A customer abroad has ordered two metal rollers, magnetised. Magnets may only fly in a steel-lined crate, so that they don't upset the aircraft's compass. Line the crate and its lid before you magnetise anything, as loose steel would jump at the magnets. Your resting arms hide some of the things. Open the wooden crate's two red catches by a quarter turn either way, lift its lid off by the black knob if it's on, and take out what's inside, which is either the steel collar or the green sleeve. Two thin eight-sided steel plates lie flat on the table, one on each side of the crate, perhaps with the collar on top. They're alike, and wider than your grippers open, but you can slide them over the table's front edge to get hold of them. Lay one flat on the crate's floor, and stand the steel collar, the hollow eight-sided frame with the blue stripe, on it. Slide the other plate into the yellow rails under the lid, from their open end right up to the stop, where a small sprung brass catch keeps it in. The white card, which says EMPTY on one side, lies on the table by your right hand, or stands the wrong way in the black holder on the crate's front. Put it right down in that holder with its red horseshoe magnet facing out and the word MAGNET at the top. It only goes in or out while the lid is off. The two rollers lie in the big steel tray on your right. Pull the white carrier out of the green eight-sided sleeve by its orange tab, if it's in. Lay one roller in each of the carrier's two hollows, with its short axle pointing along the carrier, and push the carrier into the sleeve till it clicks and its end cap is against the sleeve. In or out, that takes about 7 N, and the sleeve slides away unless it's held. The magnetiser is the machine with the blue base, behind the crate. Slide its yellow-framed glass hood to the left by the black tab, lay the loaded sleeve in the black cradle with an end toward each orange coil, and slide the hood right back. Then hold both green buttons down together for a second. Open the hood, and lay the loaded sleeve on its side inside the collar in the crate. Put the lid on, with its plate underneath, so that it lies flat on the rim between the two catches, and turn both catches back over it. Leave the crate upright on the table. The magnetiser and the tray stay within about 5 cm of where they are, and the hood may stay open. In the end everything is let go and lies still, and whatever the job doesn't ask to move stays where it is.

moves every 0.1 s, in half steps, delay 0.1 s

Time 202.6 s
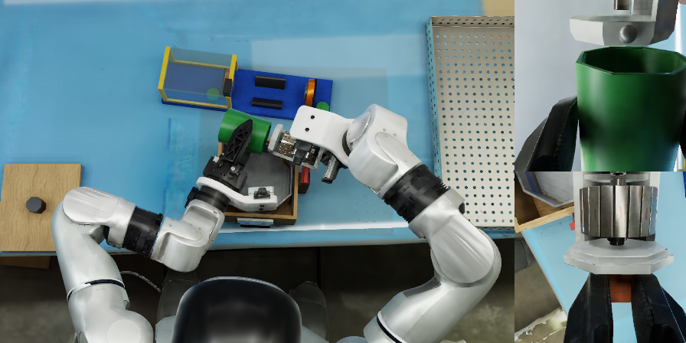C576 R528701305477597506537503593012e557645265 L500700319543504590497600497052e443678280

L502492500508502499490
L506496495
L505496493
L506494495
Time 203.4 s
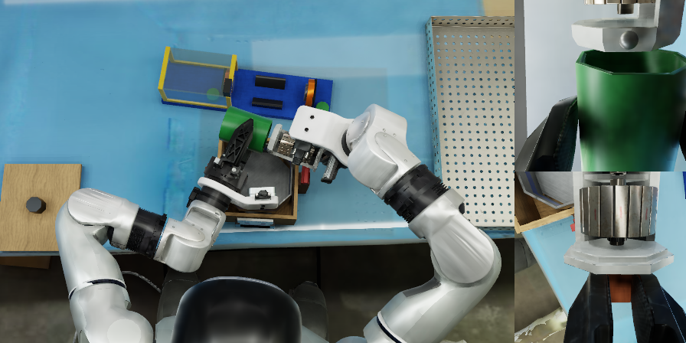C576 R528701305477597506536503593012e556645265 L500699319544501590497600501052e444679280

hold
hold
hold
R500504502502498504490
R500508504503496506490
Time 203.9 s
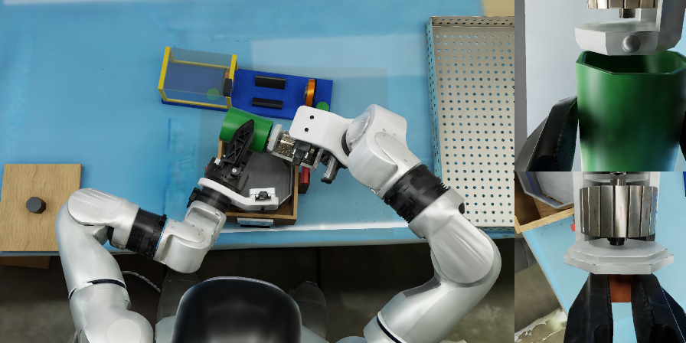C576 R528701305477597506536503593012e557646265 L500699318544501590497600501052e444679280

R500510504503494510490
R501510506505494510490
R501506506505496506490
R499502506
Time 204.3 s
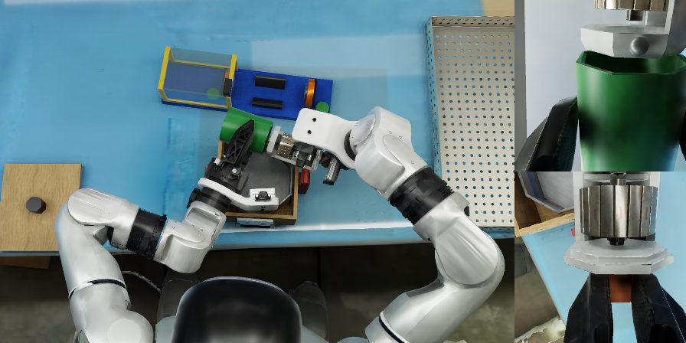C576 R527703305472596506533504594012e558647265 L500699318544501590497600501052e444679280

R496500504
R494500505
R491500507
R489500509
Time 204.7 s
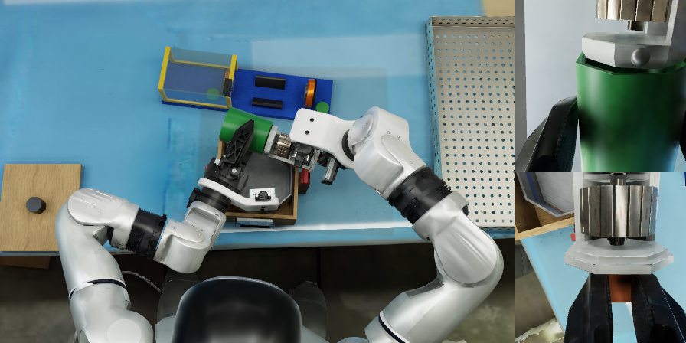C576 R526703306471596506532503595012e558647265 L500699318544501590497600501052e444679280

R487500509
R485498508
R483498508
R481498508 L506498499
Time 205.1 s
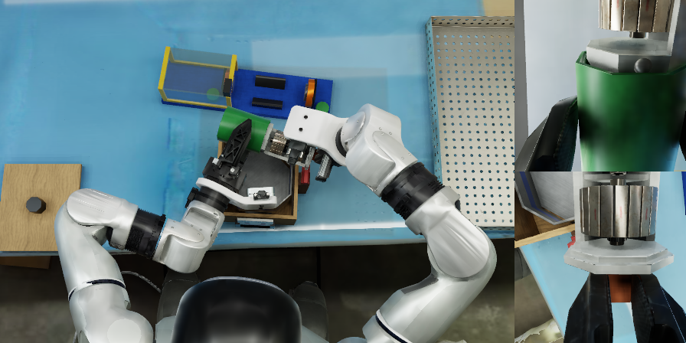C576 R524703307473596507533503594012e556648267 L499699319543501590496600501052e443679280

R485496508 L508498497
R483496508 L510498497
R479496508502498504490 L510498495e509490507
R479496508503498506490 L510496495e509490507
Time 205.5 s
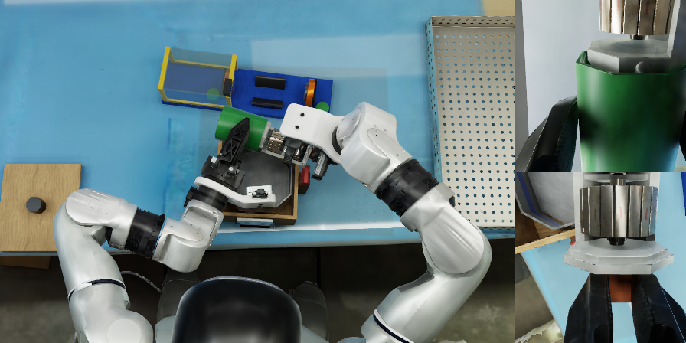C576 R523704308474596506535503594012e555648268 L498700320541501591494600501052e443679280

R483494506505496506490 L511498493499504494490
R485494508505496506490 L513496493499506494490
R485494506504494504490 L515496492499506494490
R486494505504494504490 L515496492499506494490
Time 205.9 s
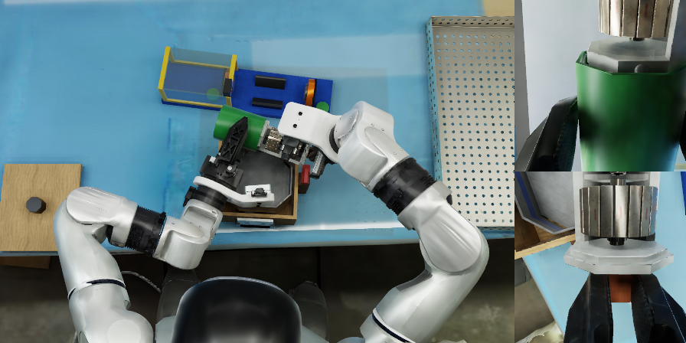C576 R523704308473596506535504594012e554648268 L497700320541501591495600501052e443678280

R486494505504494504490 L515496492500506496490
R486494505504494504490 L515496492500506496490
R486494505504494504490 L515496492500506496490
R486494505504494504490 L515496492500506496490
R483494508504494504490 L515496492500506496490
R477494510504494504490 L515496492499506494490
R479494510504494504490 L515496492499506494490
R485494508504496504490 L513494493500504496490
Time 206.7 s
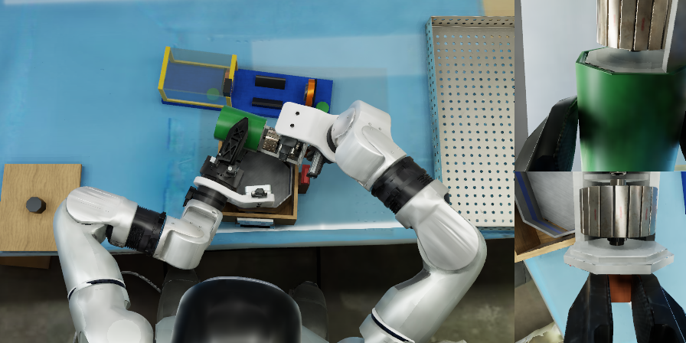C576 R520703308472596506532503595012e554648269 L500700318544501590498600500052e444678280

R498496504 L498494502
R498496504 L496496504
R500498504 L496498504
R500498504 L498498502
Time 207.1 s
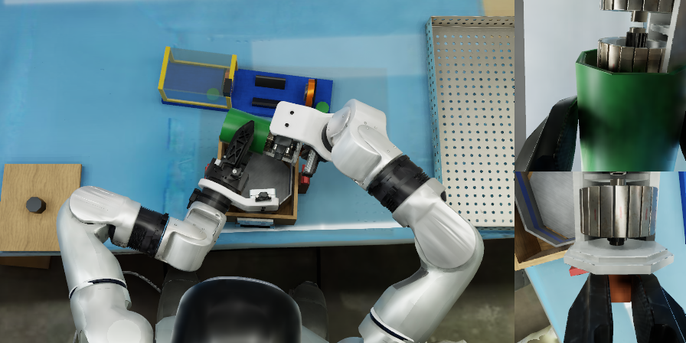C576 R520703308471596507532503595012e553648269 L500699318544501590497600500052e444678280

R500498504 L498498502
hold
hold
R498498498500504496490
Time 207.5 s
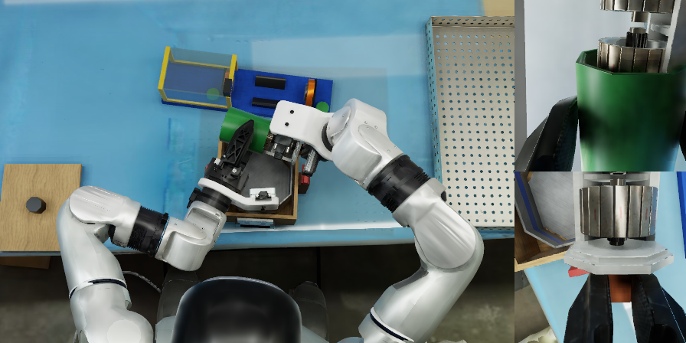C576 R519703309471595507532503595012e553648269 L500699319544501590497600501052e444678281

R496496496497508494490 L502500500
R490498499497508494490 L512502495
R484500502 L519502492
R481500506 L523500492
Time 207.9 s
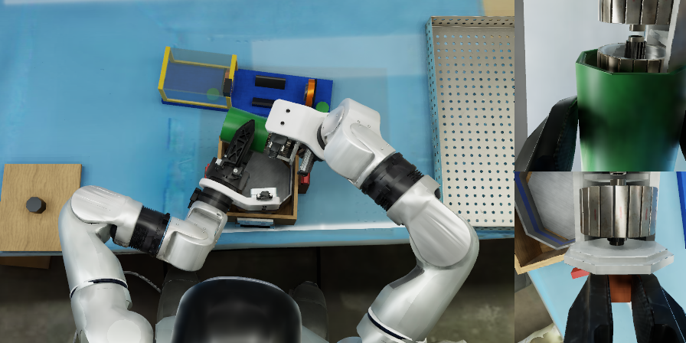C576 R518703309474596507536503593012e551647270 L501699318543501590496600500052e446679281

R483500506 L521498492
R485500506 L519498492
R488500503 L515496492
R486500503 L519494490501504494490
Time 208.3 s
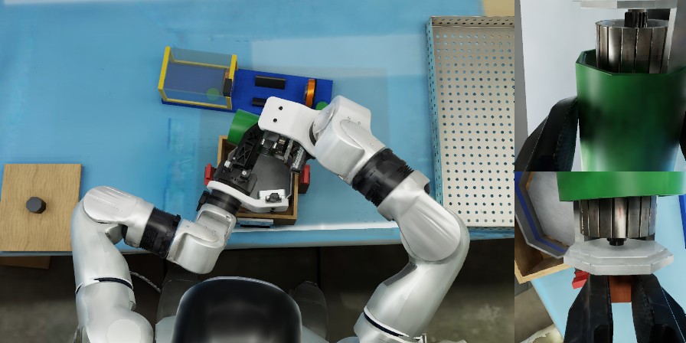C576 R516703309475597507537503593012e549647271 L503700318542502591494600500052e449681281

R482500504 L523494488501506494490
R484500504 L521496490e521498506
R486500503 L517496492e521496506
R492500503 L512496495
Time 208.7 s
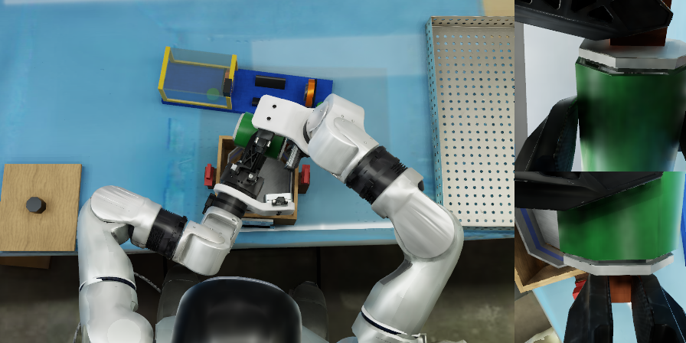C576 R514703310474596507536503593012e547648272 L506700317543502590495600500052e451681281

R494500501 L510496495
R496500500 L511496493
R496500500 L511496493
R496500500 L511496493
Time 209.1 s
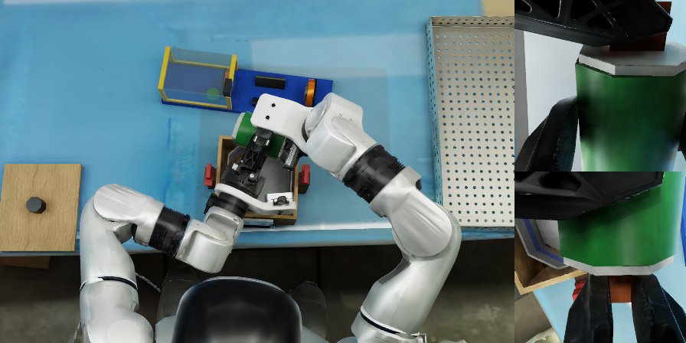C576 R514703310475596507537503593012e547648273 L506700317542501591495600501052e452681282

R496500498 L511496493
R496500498 L511496493
R496500500 L509496493
R496502500 L506498495500502498490
L502500498500500500490
R498502500 L502500498500500500517
R500502500500500500490 L502500498500500500517
L500504496500500500511
R504502498 L496508496
